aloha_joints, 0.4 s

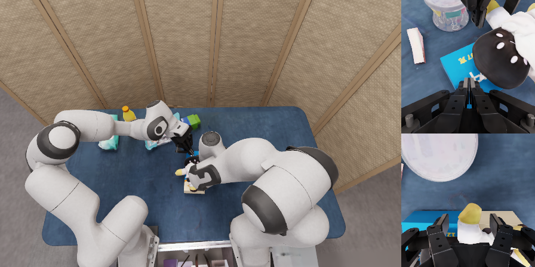R joints 13 -7 20 -167 7 160 74, 293 -77 85, 0 0 -100, -100 6 0, 58. L joints 52 52 -66 -134 22 139 48, 401 3 69, -35 -46 -81, -83 56 4, 1. Camera -101 -17 1158, 49 -3 -87, -5 -100 1
[0.907, 0.900, -1.156, -2.342, 0.390, 2.423, 0.840, 0.01, 0.222, -0.128, 0.346, -2.915, 0.130, 2.792, 1.291, 0.68]

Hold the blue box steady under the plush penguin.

[0.922, 0.881, -1.182, -2.337, 0.379, 2.393, 0.832, 0.00, 0.226, -0.328, 0.329, -2.888, 0.153, 2.547, 1.293, 0.68]
